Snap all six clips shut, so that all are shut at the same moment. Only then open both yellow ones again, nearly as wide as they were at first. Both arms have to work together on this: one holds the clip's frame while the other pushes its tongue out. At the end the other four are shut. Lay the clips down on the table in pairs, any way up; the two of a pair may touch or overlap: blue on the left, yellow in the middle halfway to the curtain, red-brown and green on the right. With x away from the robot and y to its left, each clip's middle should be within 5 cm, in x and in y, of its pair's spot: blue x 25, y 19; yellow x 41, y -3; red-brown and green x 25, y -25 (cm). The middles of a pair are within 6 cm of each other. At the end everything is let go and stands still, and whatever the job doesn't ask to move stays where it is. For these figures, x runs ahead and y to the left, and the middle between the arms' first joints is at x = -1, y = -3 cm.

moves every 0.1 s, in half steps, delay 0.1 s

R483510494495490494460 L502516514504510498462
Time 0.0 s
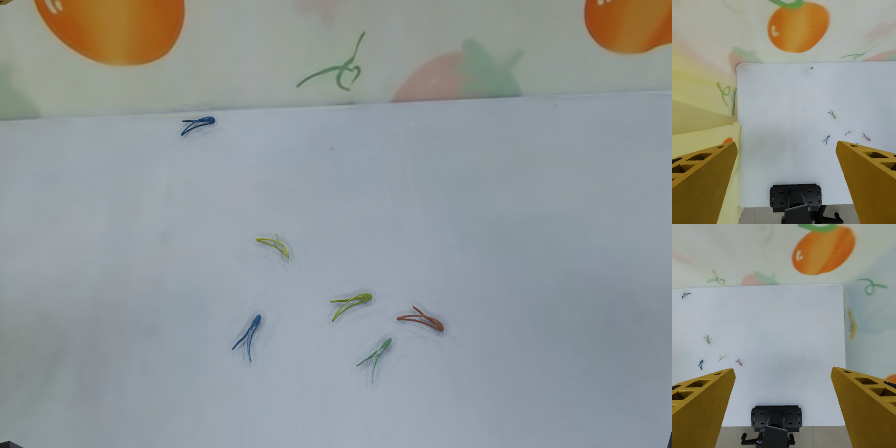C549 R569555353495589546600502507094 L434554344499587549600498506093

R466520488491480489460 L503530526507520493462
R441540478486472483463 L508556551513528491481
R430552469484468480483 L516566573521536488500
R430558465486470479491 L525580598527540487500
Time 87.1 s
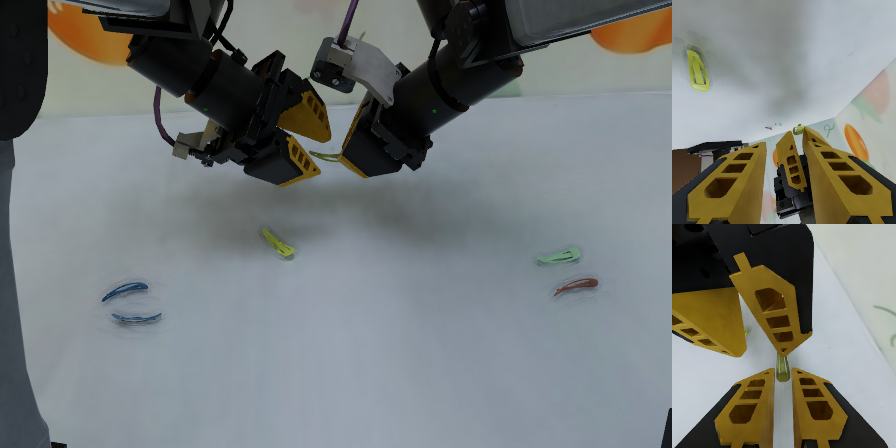C549 R502615372435575515523501597013 L496612368572569501522476594035

R502504498
R502504498
R502504498
R502504498
R502504498
R502504498
R502504498
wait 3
R502504498 L510510497
L515516494
L519520494
L518518498
L513518505
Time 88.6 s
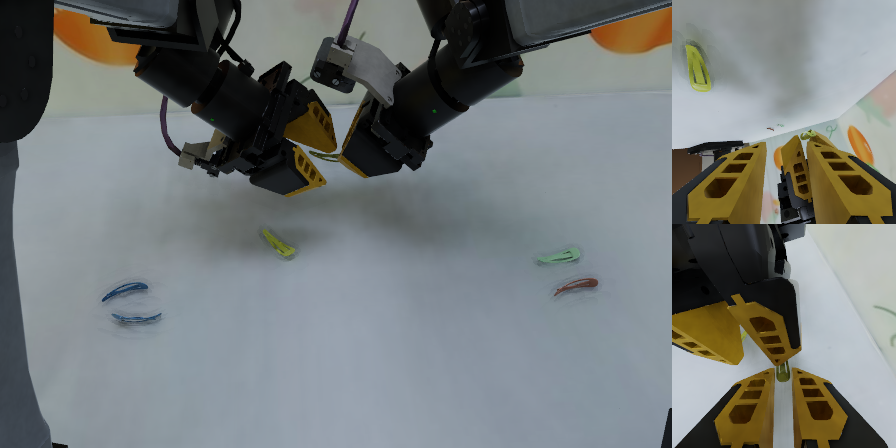C549 R502615372436575515523501597013 L498614366572569499522477595035

L507514509
L507516507
L507518505
L506520503
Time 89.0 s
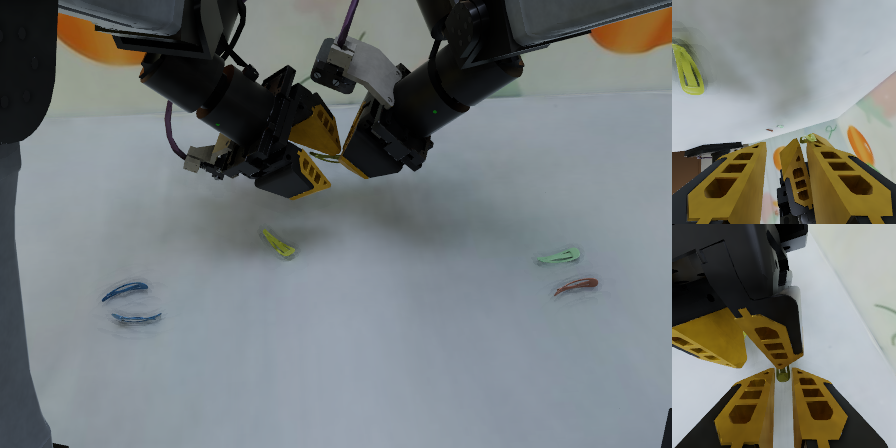C549 R502615372436575514523501597013 L499615367572569501522476595035

L508520501
L510518501
L510518501
L508516501
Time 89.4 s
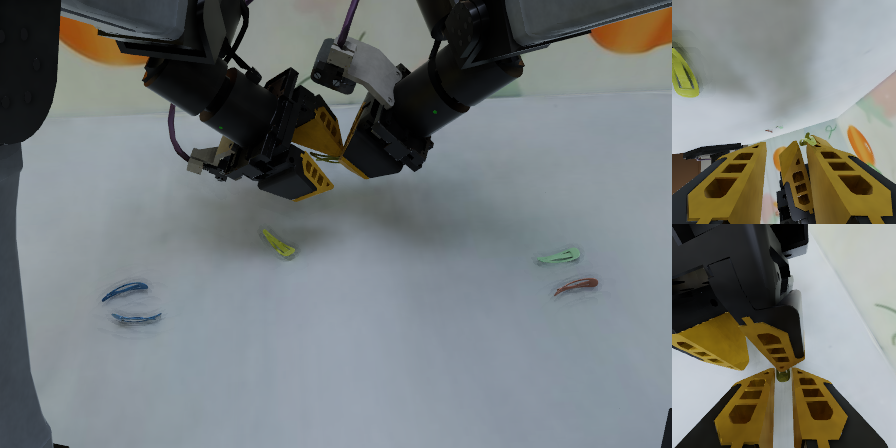C549 R502615372436575514523501597013 L499615367573569502522475594035

L504516500
L502518500
L502518500
L502516500
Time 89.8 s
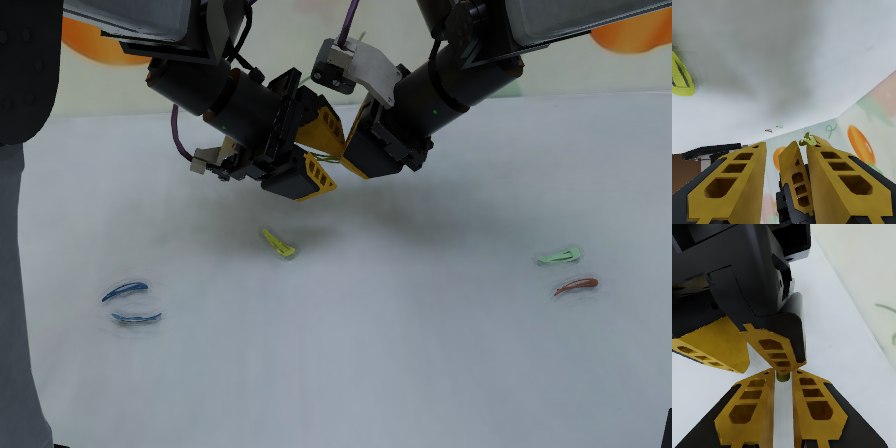C549 R502615371436575514523501597013 L500616367573569502522475594035

L502516500
L500514500
L498514500
L498512498
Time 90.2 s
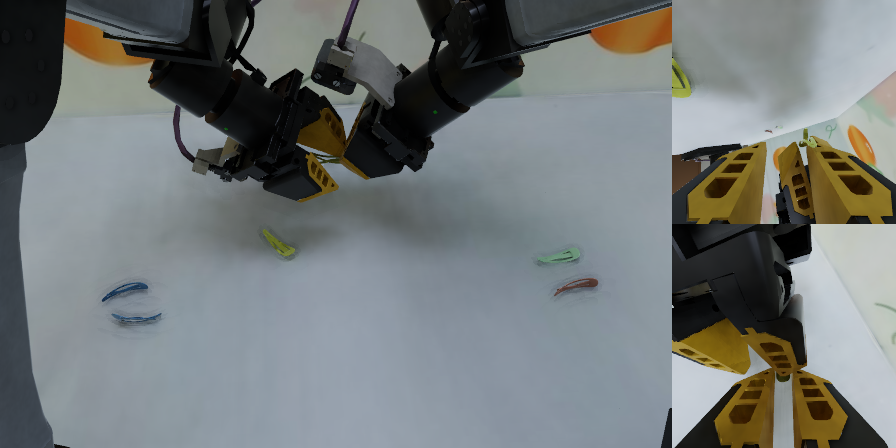C549 R502615372436576515524501597013 L500616367573568502522474594035

L498510498
R496498498 L498508498
R496498498 L496508500
R496498500 L496508498
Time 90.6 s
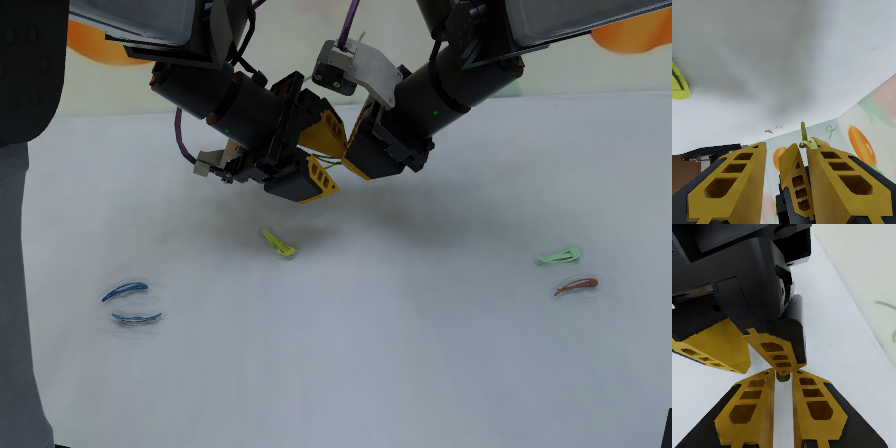C549 R503615371437576515524501597013 L501617367573568501522475594035

R496496500 L496506500
R496496500 L496504500
R494494501 L496504500
R494496501 L484490500
R496496500 L470474501
R498508516 L444464500
R501522532 L417454499
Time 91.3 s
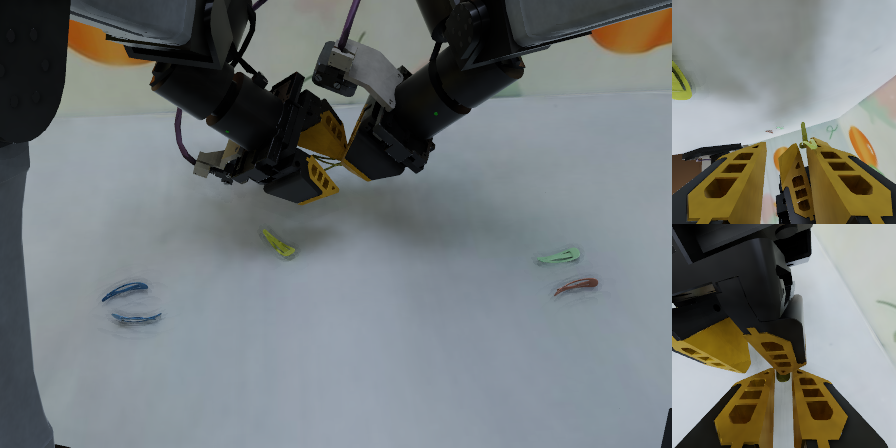C549 R502615371436576514523502597013 L499616367573569500522476595035

R506536552506500515490 L399450497
R514542569509504527490 L397446493
R518548574514506539490 L402444487504506496500
R513552567515504545490 L410444484505510493500
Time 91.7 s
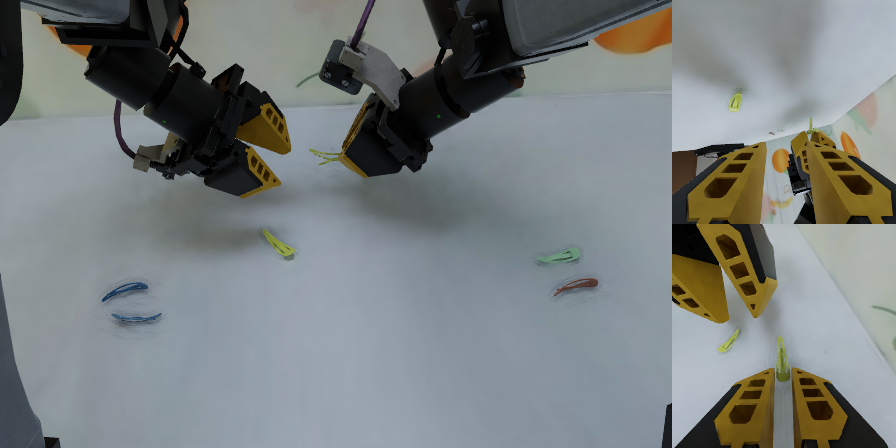C549 R502619377428568515522503597013 L484615368571571502519479596035

R505556548513502547490 L428448484505510493500
R502554536511502549490 L448458482503510494500
R499540526510502539490 L476464481503510494500
R500528520509504527490 L493466487503508494500
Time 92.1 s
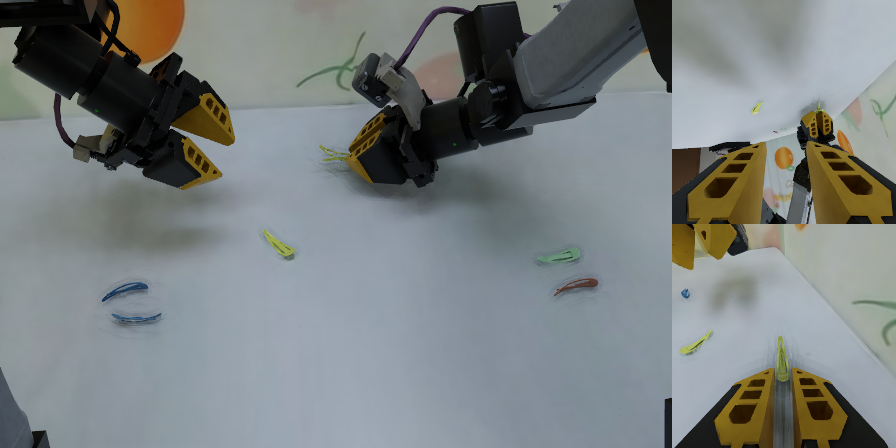C549 R503628384413545518521503598013 L471612367570571501521478595035

R500514516508504515490 L499466492505506493500
R503514512503506508490 L500466496505504493500
R509522507496508500490 L500466498505502493500
R512532503492510497490 L500466500505502491500
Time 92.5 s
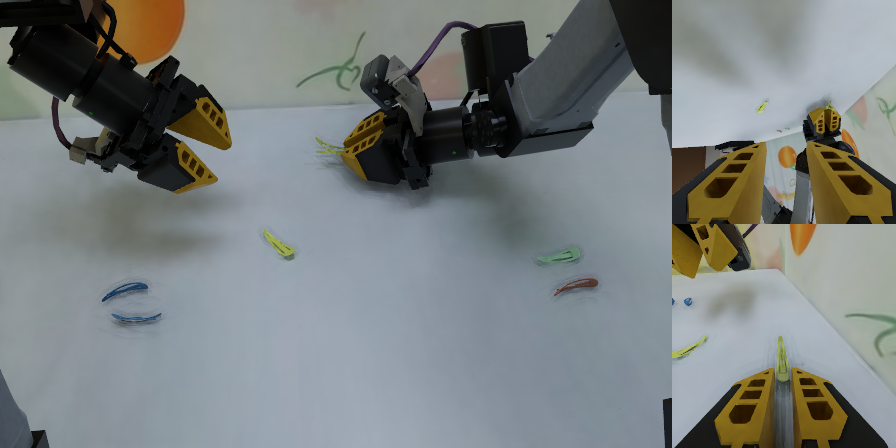C549 R502625386408536519519497598013 L471612366570571499523478595035

R514536500489510495490 L500468500505500493500
R514538500489510493490 L500472502505500493500
R514540500489510493490 L504476500503500494500
R512536501489510493490 L506478501503500494500
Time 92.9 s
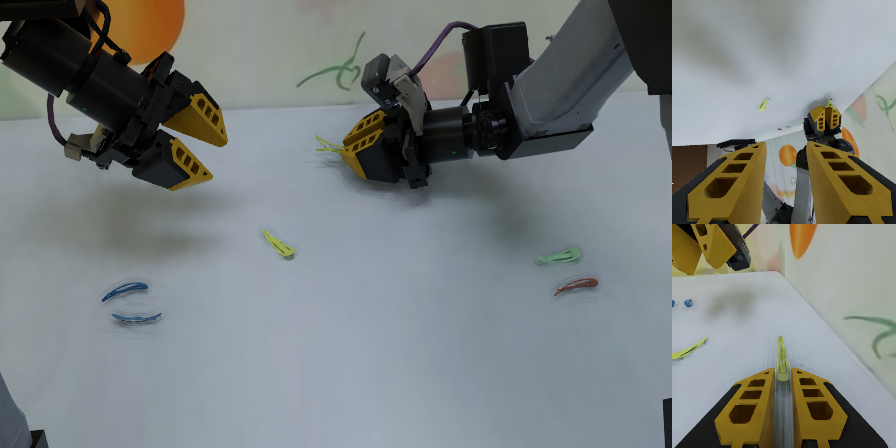C549 R502627386408536519520499598013 L470610365571570499523478595035

R510526503493508495514 L504482504
R507512507497506494511 L502486502
R505504510502504496509 L500490502
R503502506 L500492502
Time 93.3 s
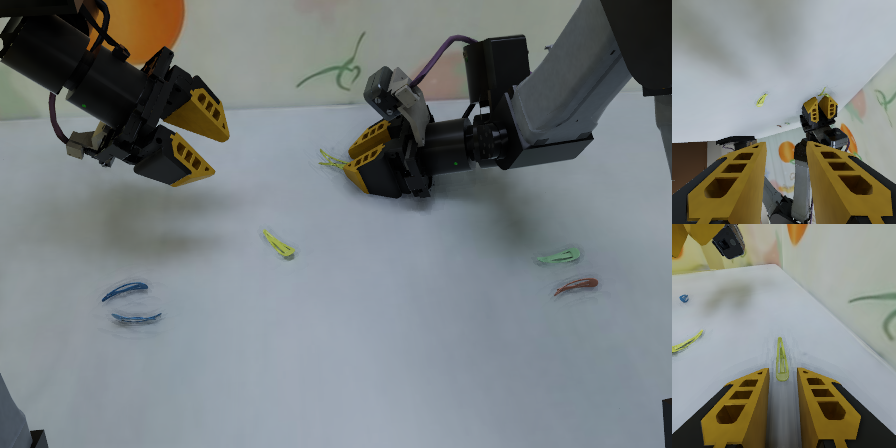C549 R503630386409537520522502598023 L471609366573569499523477595035

R503502506 L500496502
R502502504
R507488491
R512474481
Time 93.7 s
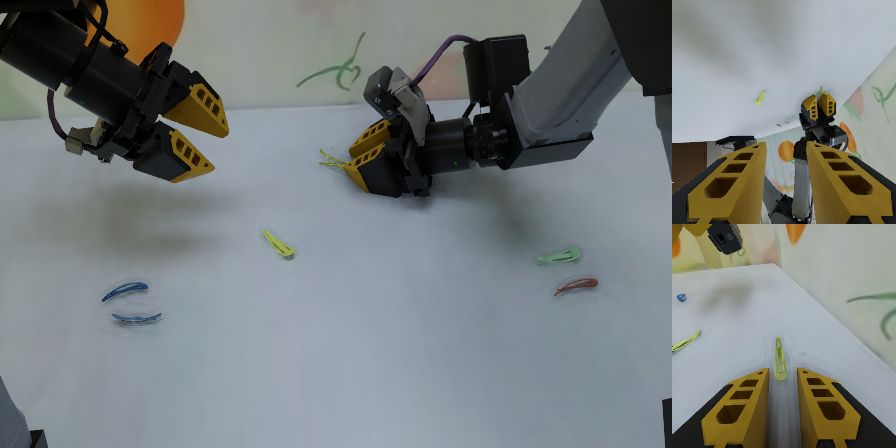C549 R503630386410538520522501597023 L471608366573568500523476594035

R499464450489514489500
R484454423480526480500
R462450412477536472512
R440450412481540470512
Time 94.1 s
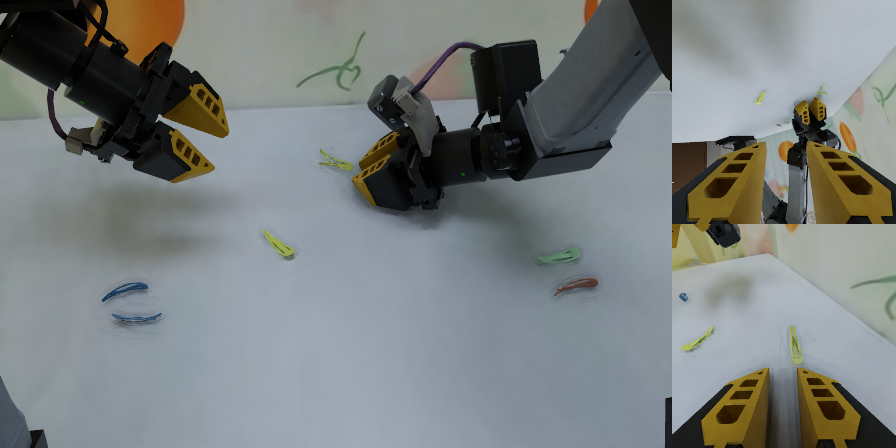C549 R505628378415547526532506595026 L471608366573568500523476594035

R439464418482546468507
R449480423482552464500
R456492428482558464500
R460496428484560464500
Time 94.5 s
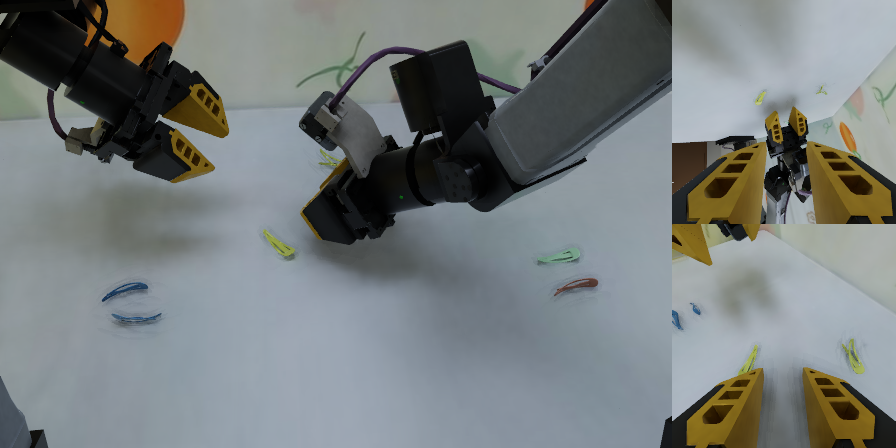C549 R491624361433565535550505586035 L471608366573568500523476594035

R476502444489554471500
R492504465493548477500
R503490494499536488500
R503478510504524498500
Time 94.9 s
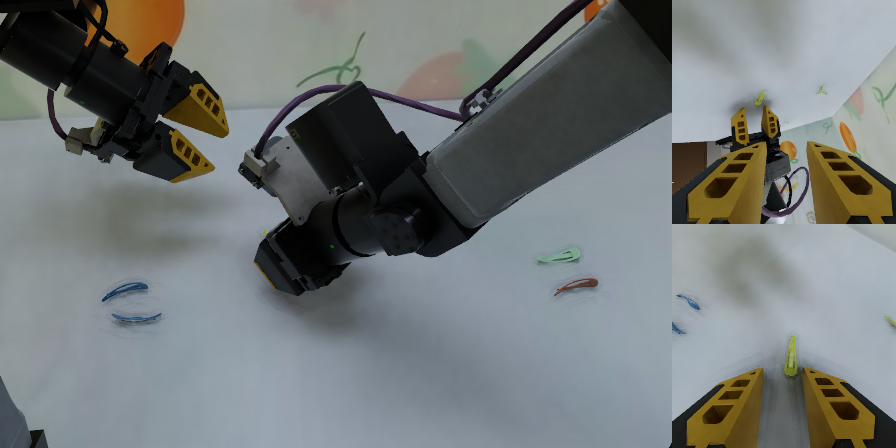C549 R488629352452577542567501574035 L471608366573568500523476594035

R493470513504512504500
R487468507505504506500
R482468504505502506500
R482468504505500506500
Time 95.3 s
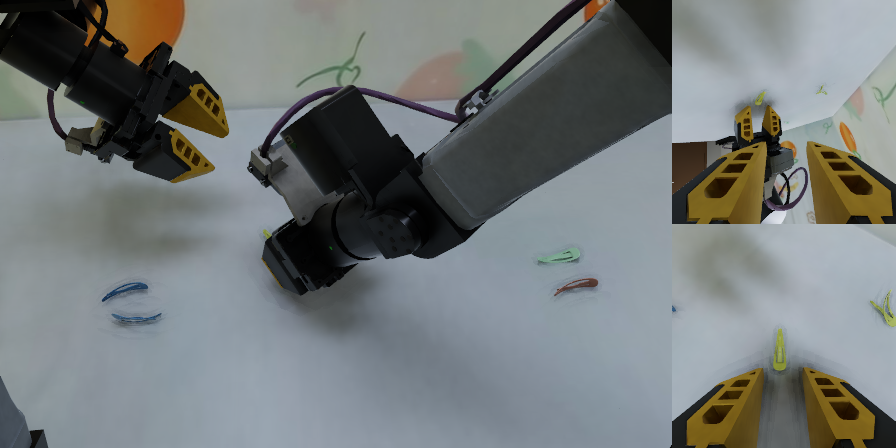C549 R489629353456578545571500570035 L471608366573568500523476594035

R482470502505498506500
R486474502505498506500
R492482501
R496490500
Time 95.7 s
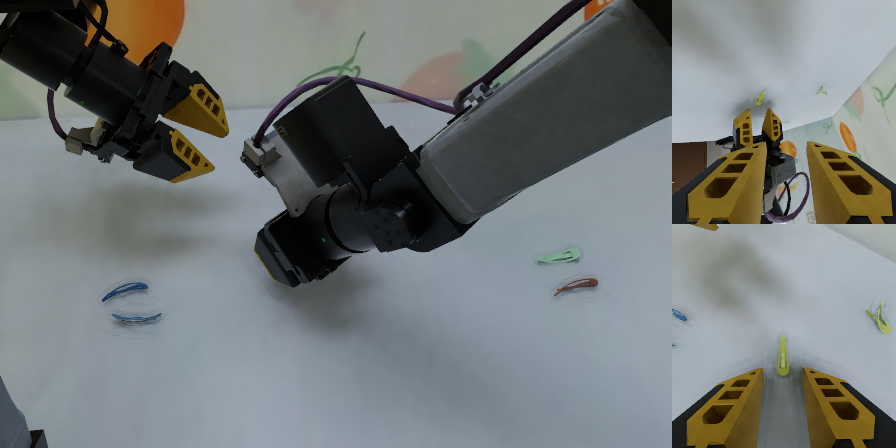C549 R488626353455576546571500570035 L471608366573568500523476594035

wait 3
R500508498
R502518496500502500500
R502526496
R504534498
R506540499
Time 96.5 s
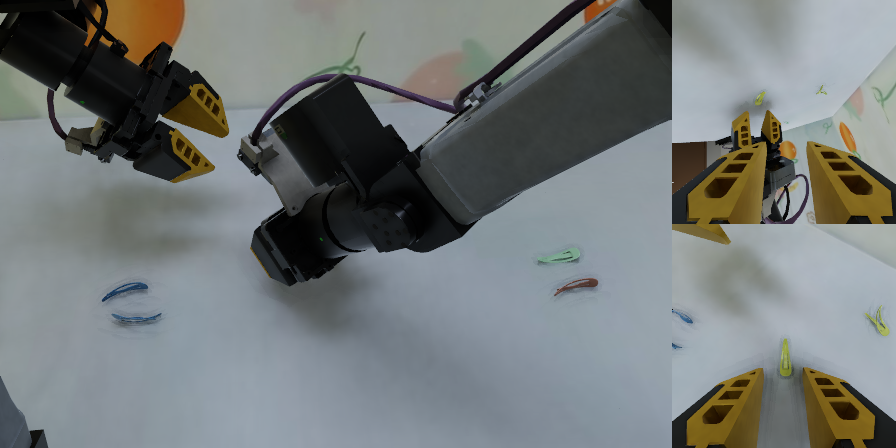C549 R487625353454575547571500570035 L471608366573569500523476594035

R508548497
R510554495
R511552495
R510546495
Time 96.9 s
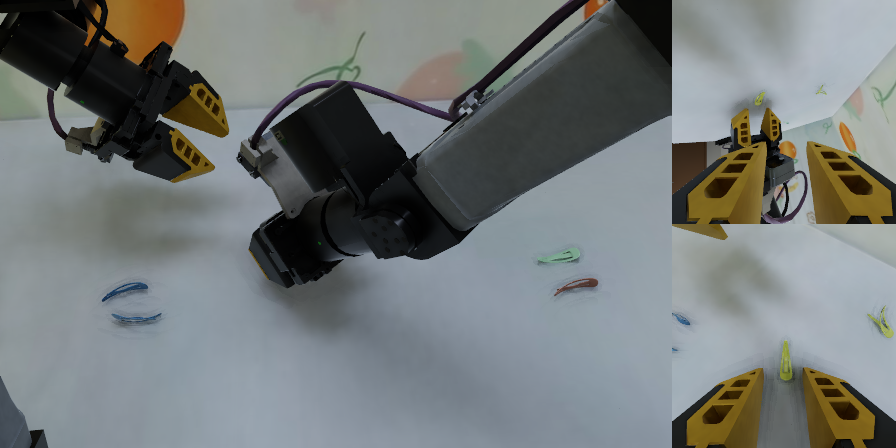C549 R486627353453575547571500570035 L471608366573569500523476594035

R510540495
R510536495
R511536493
R511536493
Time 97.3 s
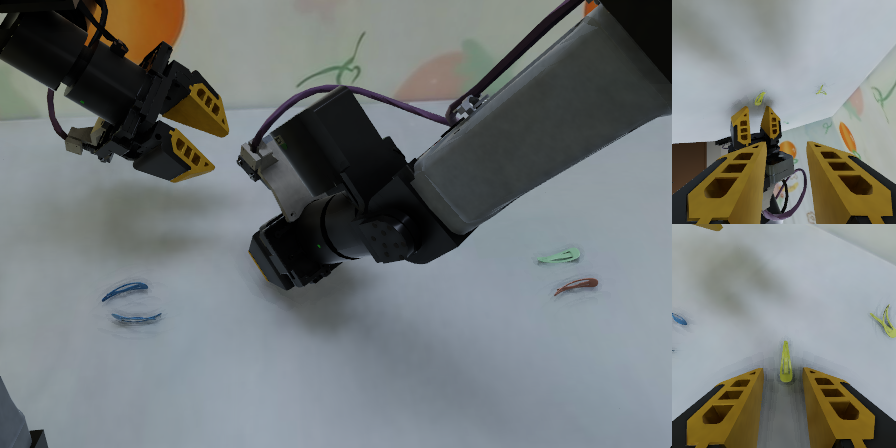C549 R486628353453574548572500570035 L471608366573569500523476594035

R511532493
R506518497
R504512498
R506512495
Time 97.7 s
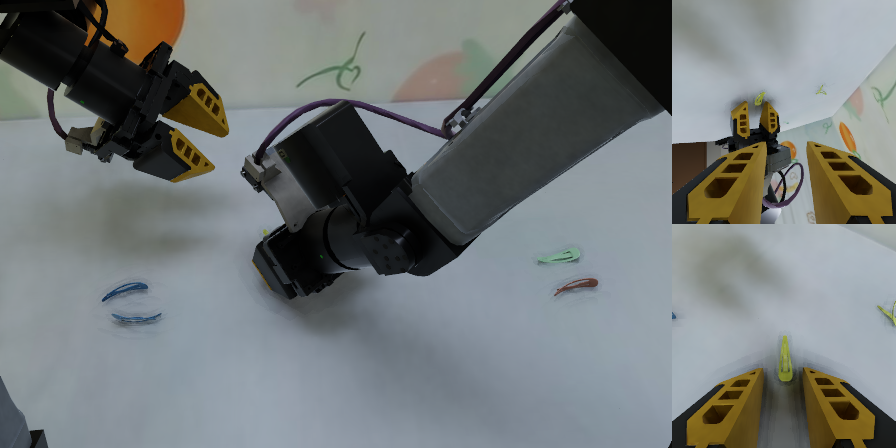C549 R487630353453574548572500570035 L471608366573569500523476594035

R508512495
R507512493
R507512493
R507512493
R507510493
R508510495
R508510495
R507510493
R507510493498500496465
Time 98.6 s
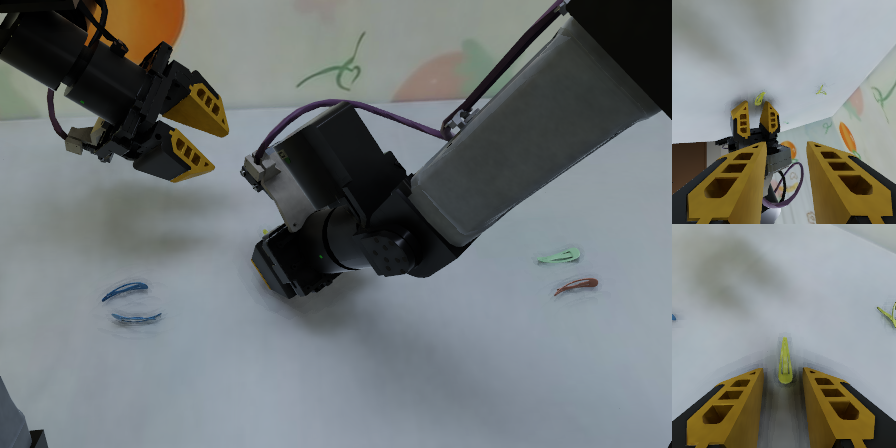C549 R486630353453574548572500570035 L471608366573569500523476594035

R508510495498500496465
R507510493496498496486
R507510493496498496488
R505510493496498496488
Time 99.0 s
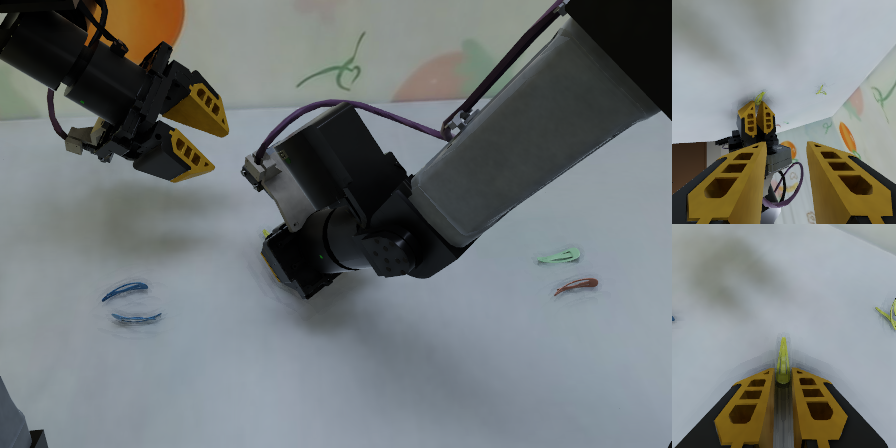C549 R487630354453574549572500569013 L471608366573569500523476594035

R505510491496498496488
R505510491
R503508494
R508488499
R510470503
R522448518496482496490 L519502504
R536428536495464494490 L539502506
R543416558500446498490 L559504510
R535408567504430504490 L574506510
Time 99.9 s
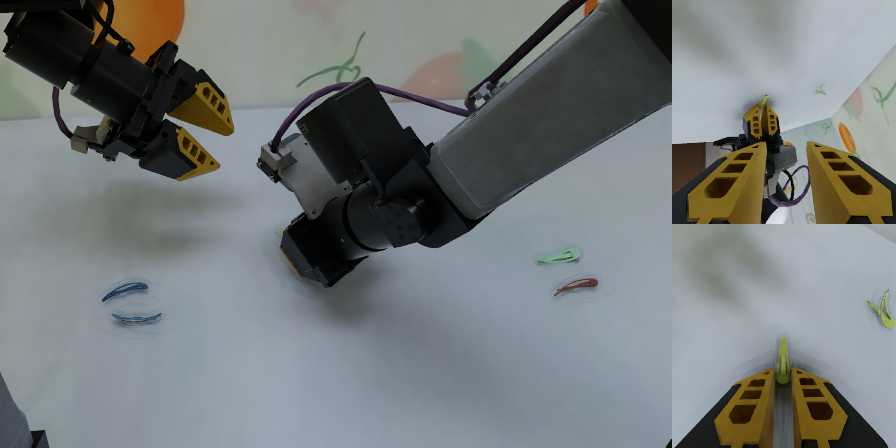C549 R495630357456581538567501575013 L475608367572569500523476594035

R522400568509420513490 L575510508
R512396571514416519490 L571510506
R502414554516426520490 L569512505
R498434534514438517490 L569512507
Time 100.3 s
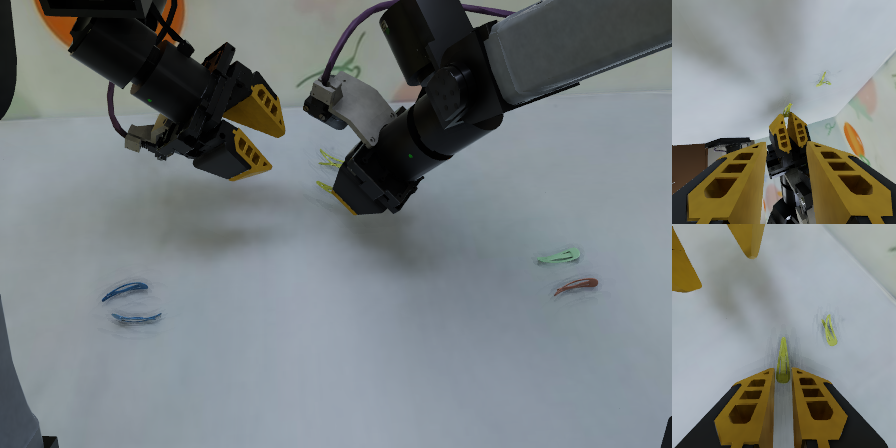C549 R504621370445580522542504591013 L487610368572569499524477594035

R487446511514454515490 L561512503
R479446512516468514490 L551510503
R475444515516480516490 L528508501
R477444525518488516490 L512502503
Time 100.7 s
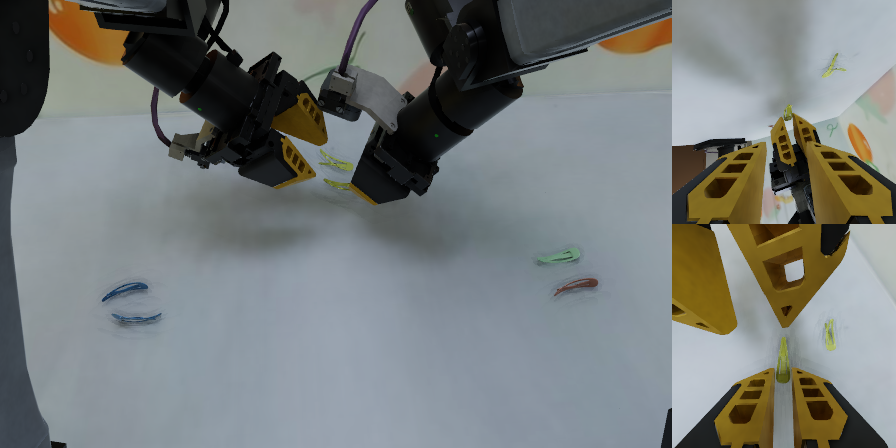C549 R505621367442581510527507596013 L496612367572569498524478595035

R477442533520492516490 L502498502
R478442535520492516490
R481448532518494514490
R488460523513498511490 L502498496
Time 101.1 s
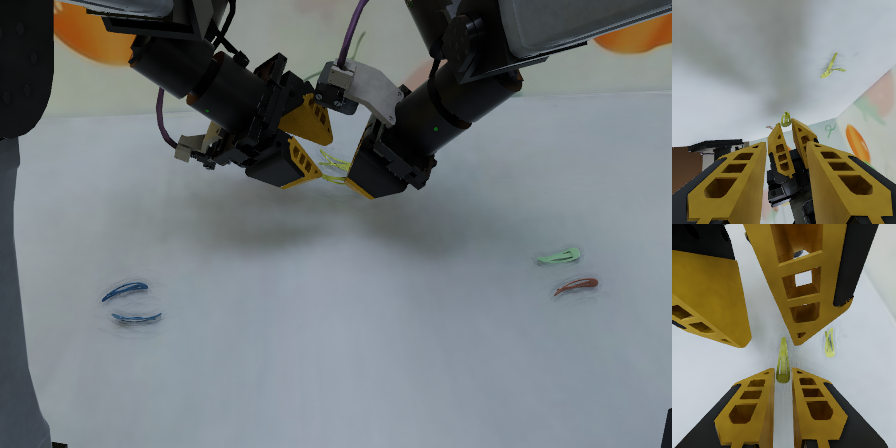C549 R503618369439578511524506597013 L496613368572569499522478595035

R494474515511500505490 L502496498
R495480511508500503490 L502494500
R495482511508500503490 L502494500
R495482509508500503490
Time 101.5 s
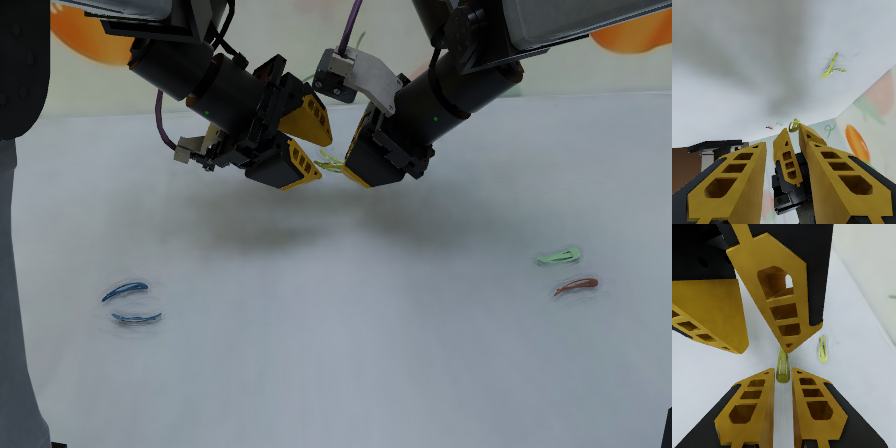C549 R502617370437576512523504597013 L496612368572569500522476595035

R497484508506500503490
R498488504
R498496502
hold
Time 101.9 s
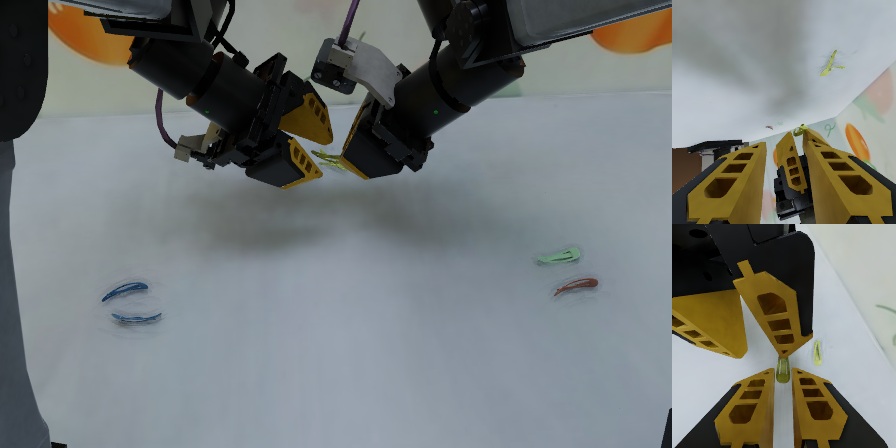C549 R502614371435575514523501597013 L497612368572569500522476595035

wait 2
L508508497
L515514494
L519518494
L516516498
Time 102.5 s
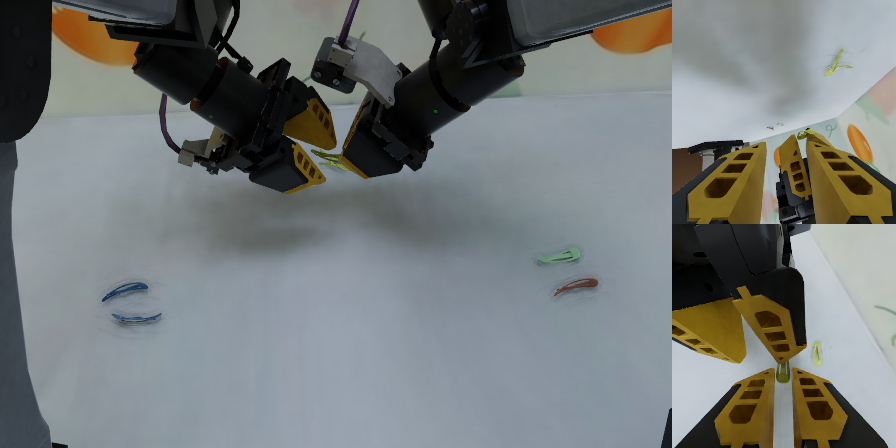C549 R502614371435575514523501597013 L498614366572569499523477595035

L508516503
L506512501
L506516499
L506518499
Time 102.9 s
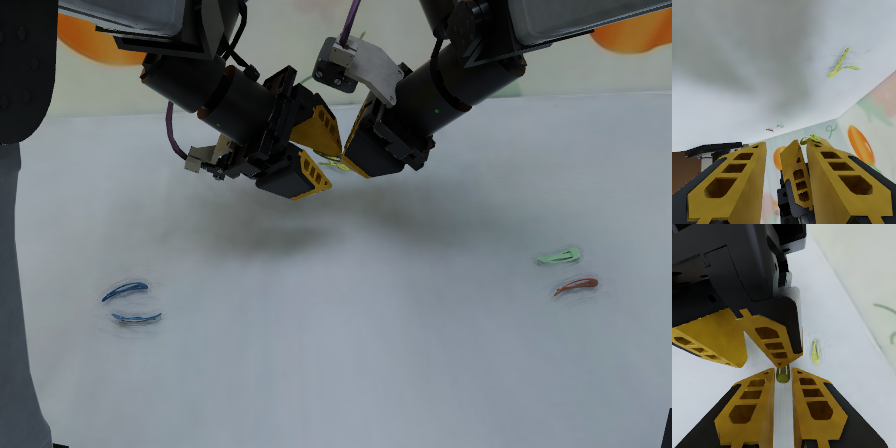C549 R502614371436575515524501597013 L499615367572569501522476594035

L508518497
L508518497
L508516497
L508516495
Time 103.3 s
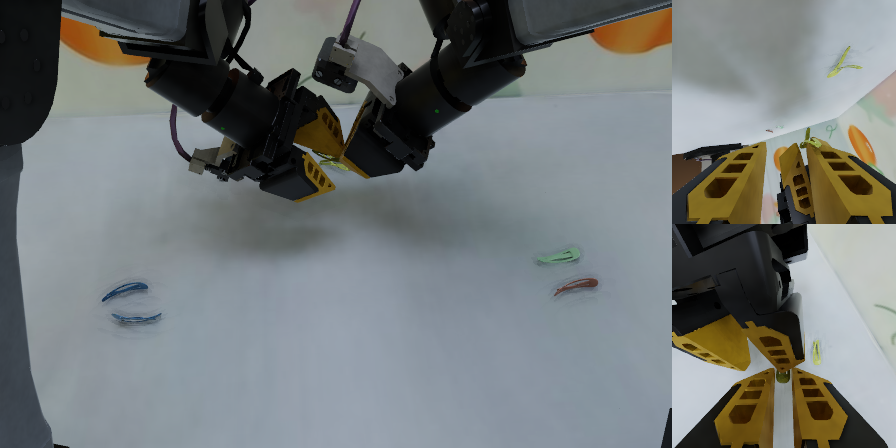C549 R502614371435575514523502597013 L500616367573569502522474594035

L506514495
L504514496
L504514496
L504514496
L504514496
L504514496
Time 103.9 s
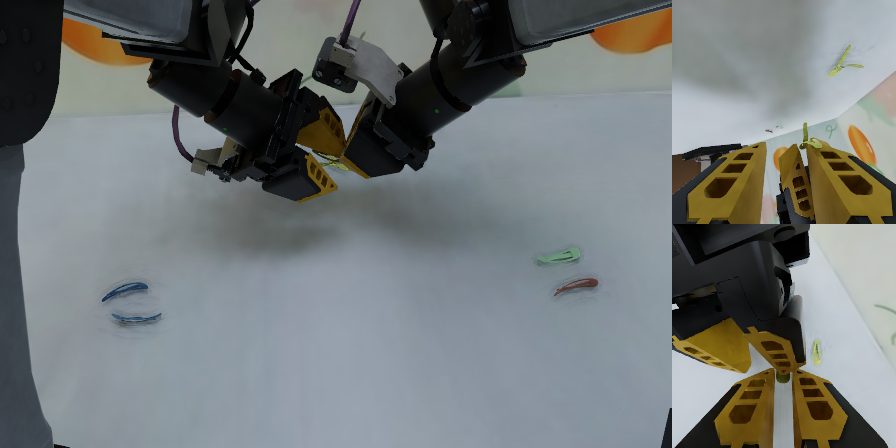C549 R502614371435575514523502597013 L500616367573569502522475594035

L504514496
L502514496
L502512496
L501512494
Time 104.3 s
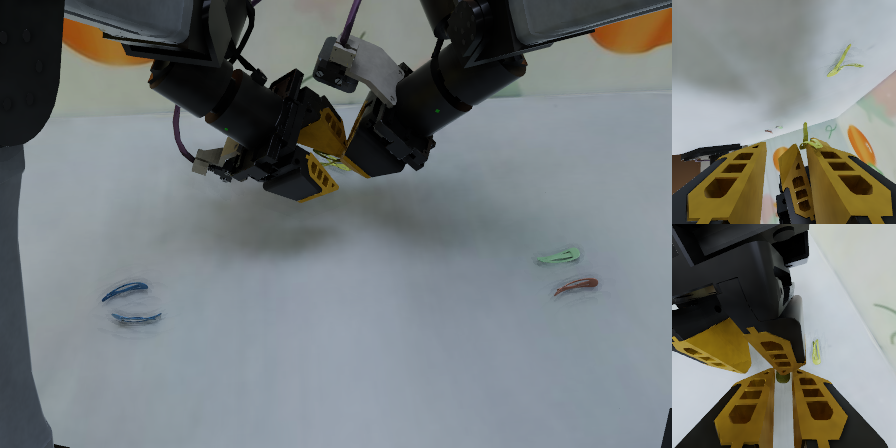C549 R502614371436575514524502597013 L500616367573569502522474594035

L502512496
L502512496
L499510494
L499510494
R498496498 L500506496
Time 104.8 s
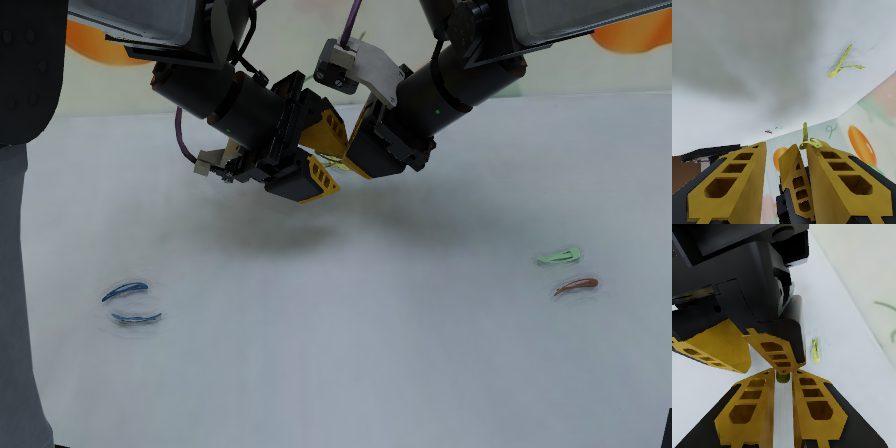C549 R503615371436576515524501597013 L501616367573569502522474594035

R498496498 L498506496
R498496498 L498504496
R496496498 L486488498
R496496498 L474474499
R496510502 L450460499
R495524509 L426450500
R496540515505502513490 L404446502
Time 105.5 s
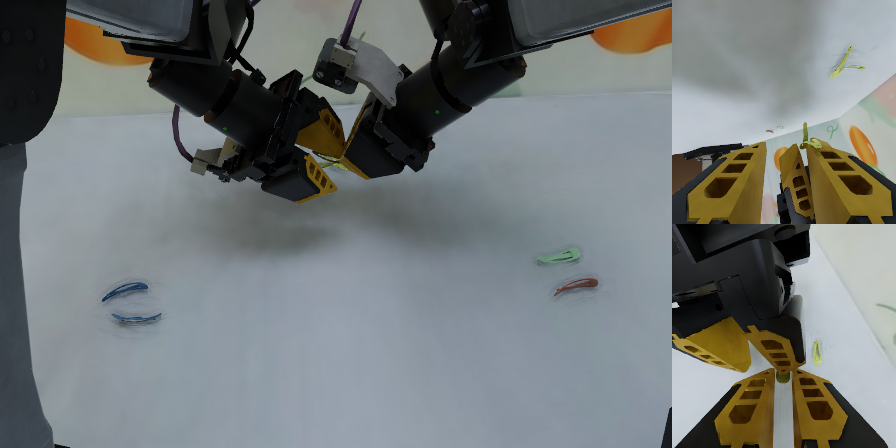C549 R502614371434574514523502597013 L499616367572569501523475594035

R502558520507504523490 L394448502
R505572513506504534490 L409452498
R511576511504506540490 L433456497504504498500
R507568511507506546490 L461464496504506496500
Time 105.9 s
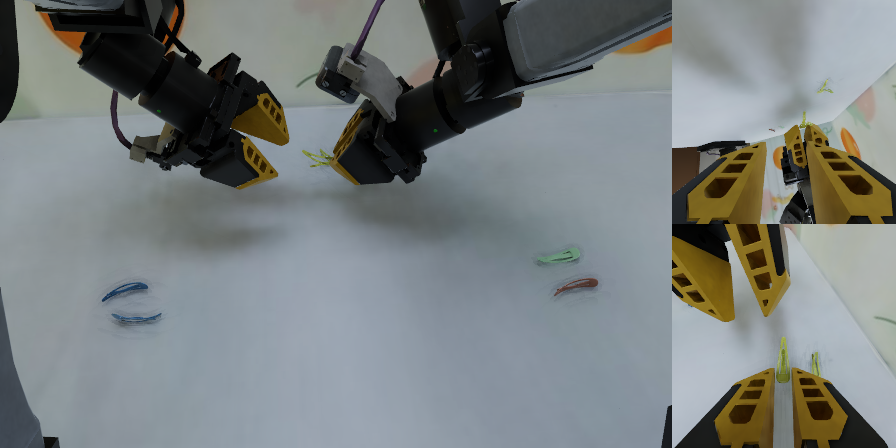C549 R500621374422561517521501598013 L483612368571570501521478595035

R501556512509504547490 L478468498506504495500
R499542510510504539490 L486468504506502495500
R501530508509504529490 L487466507508500495500
R504518504506504515490 L487466507508500495500
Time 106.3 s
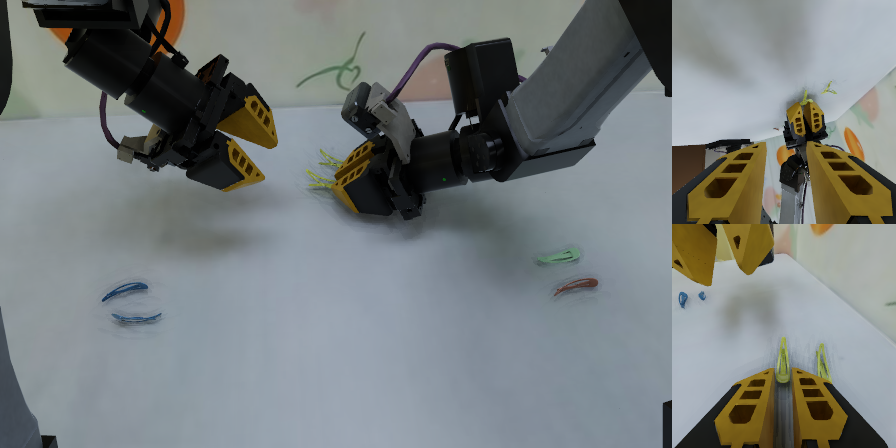C549 R499628375411541519521501598013 L483612366571570498523479595035

R508518503501506508490 L487466509508500495500
R514524498494508501490 L489468509508500495500
R517534494490508497490 L495474507506500495500
R519540490487508493490 L502480502
